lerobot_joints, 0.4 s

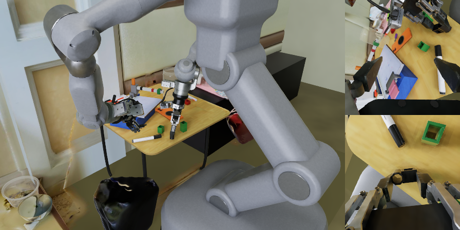R joints -13 69 -83 95 106 -22 42, 204 65 24, -1 27 -96, 63 -75 -22, 42. L joints 38 -23 53 -85 45 -40 -27, 268 175 140, 21 -88 -43, -57 24 -78, 88. Camera -568 827 713, 62 -62 -48, -70 -71 0
{"right_j1.pos": -12.6, "right_j2.pos": 68.7, "right_j3.pos": -83.0, "right_j4.pos": 94.7, "right_j5.pos": 106.0, "right_j6.pos": -21.9, "right_j7.pos": 42.2, "right_grip.pos": 47, "left_j1.pos": 38.0, "left_j2.pos": -22.9, "left_j3.pos": 53.5, "left_j4.pos": -84.8, "left_j5.pos": 44.5, "left_j6.pos": -39.9, "left_j7.pos": -26.5, "left_grip.pos": 100}

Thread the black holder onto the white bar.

{"right_j1.pos": -7.2, "right_j2.pos": 62.6, "right_j3.pos": -79.5, "right_j4.pos": 104.8, "right_j5.pos": 112.8, "right_j6.pos": -23.3, "right_j7.pos": 50.8, "right_grip.pos": 0, "left_j1.pos": 38.0, "left_j2.pos": -22.9, "left_j3.pos": 53.5, "left_j4.pos": -84.8, "left_j5.pos": 44.5, "left_j6.pos": -39.9, "left_j7.pos": -26.5, "left_grip.pos": 100}
